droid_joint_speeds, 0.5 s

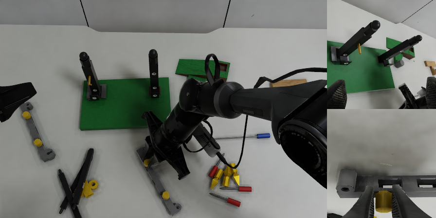R joints 38 122 -67 42 43 64, 232 15 29, -24 43 -87, -87 -50 -1, 14. L joints 29 63 -25 -80 58 66, 274 239 247, 71 -55 -44, -15 -73 67, 68. Camera 11 -14 700, 47 0 -89, 1 -100 0

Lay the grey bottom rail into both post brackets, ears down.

[-0.04, -0.06, -0.01, -0.05, 0.07, 0.04, 0.71, -1.27, -0.13, -0.03, 1.10, -1.06, -0.74, 0.43]
